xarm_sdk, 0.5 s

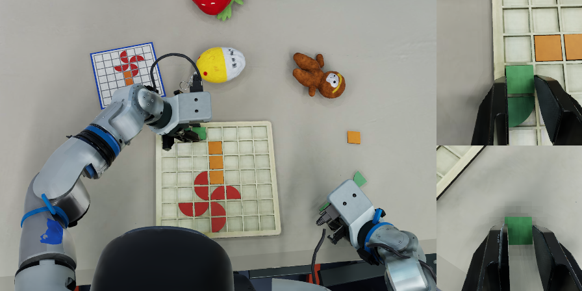R 162 -278 34, 56 25 -79, 54 -83 12, 24. L 339 -58 18, -1 -59 -81, -100 5 -3, 24. Camera 1 1 850, 34 -11 -93, -11 -99 7
right.set_servo_cartesian([162.0, -278.0, 34.2, 171.4, -36.8, 38.3])
right.set_gripper_position(247)
left.set_servo_cartesian([338.9, -58.1, 18.0, -178.0, -35.9, -94.1])
left.set_gripper_position(246)

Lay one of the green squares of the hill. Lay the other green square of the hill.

right.set_gripper_position(207)
left.set_servo_cartesian([338.6, -58.3, 18.3, -178.0, -35.9, -94.2])
left.set_gripper_position(402)
